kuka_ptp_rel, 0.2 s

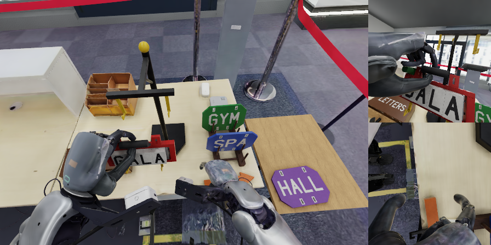R joints -14 -6 33 -82 55 20 17, 389 -89 61, 6 25 -97, 100 -6 5, 76, tips 71 60 133, 64 162 132, 38 110 68, 21 117 74, -1 120 70. L joints -16 12 -38 -114 -67 -2 16, 402 78 317, 67 -49 -55, -64 -1 -77, 10, tips 54 -121 123, 41 -139 134, 17 -115 74, -1 -124 83, -22 -128 77. Camera 227 -36 638, 58 0 -82, -4 -100 -3

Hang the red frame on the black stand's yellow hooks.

R: GRIP(78.3)
L: PTP_REL {A1 -0.44, A2 -0.36, A3 -0.98, A4 -0.20, A5 -2.70, A6 1.41, A7 0.01}
L: GRIP(0.0)
